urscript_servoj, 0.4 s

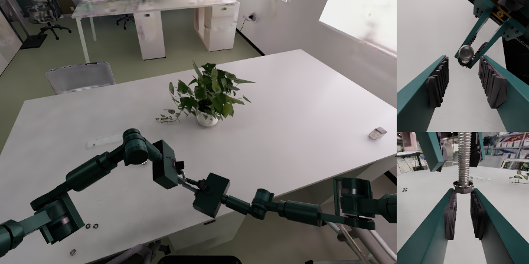R joints -67 84 24 -47 28 -28 2, 424 56 121, 47 87 -15, 88 -47 0, 16. L joints 47 90 -45 -79 -38 85 16, 427 77 166, 6 -40 -92, -98 -17 1, 34. Torso joints 19. Base. Camera 59 2 853, 66 0 -75, 0 -100 0
servoj([-1.1630, 1.4583, 0.4154, -0.8146, 0.4917, -0.4815, 0.0303]) # right
rq_move(204) # right
servoj([0.8262, 1.5642, -0.7828, -1.3744, -0.6717, 1.4916, 0.2859]) # left
rq_move(146) # left
set_torso([0.019])
set_base([0.000, 0.000, 0.0000])

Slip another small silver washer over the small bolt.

servoj([-1.1619, 1.4635, 0.4149, -0.8125, 0.4907, -0.4844, 0.0323]) # right
rq_move(255) # right
servoj([0.8356, 1.5492, -0.7843, -1.3953, -0.6721, 1.4946, 0.2888]) # left
rq_move(144) # left
